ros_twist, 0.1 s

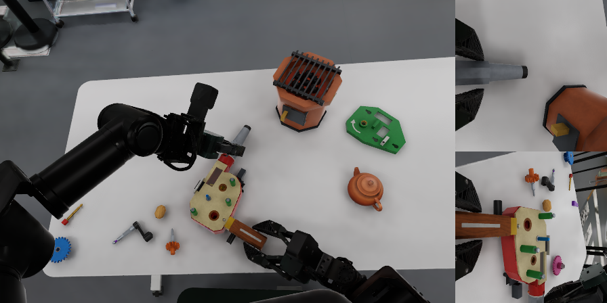R 311 18 33, 43 75 -50, 87 -50 0, 38. L 547 63 35, 31 -45 -84, -48 -84 27, 40. Camera 155 -3 854, 42 9 -90, 3 -100 -9

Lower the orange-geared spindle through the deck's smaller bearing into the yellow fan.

right_twist: {linear: {x: -0.001, y: -0.002, z: -0.003}, angular: {x: 0.00, y: 0.00, z: 0.00}}
right_gripper: {position: 0.047}
left_twist: {linear: {x: 0.000, y: 0.000, z: 0.000}, angular: {x: 0.00, y: 0.00, z: 0.00}}
left_gripper: {position: 0.048}
